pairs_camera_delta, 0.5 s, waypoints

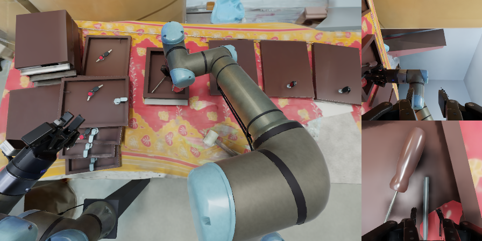R -28 -218 759, 0 18 98, 96 27 -5, 31. L -302 -5 406, 59 -78 18, 2 -21 -98, 40. Camera 730, 0 -19 -98

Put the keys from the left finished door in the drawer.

R: position x=+0 y=-9 z=-50 rotation rx=+0.0 ry=+0.0 rz=-0.1 grip=-1 | L: position x=+0 y=+0 z=+0 rotation rx=+0.0 ry=-0.1 rz=+0.0 grip=+1
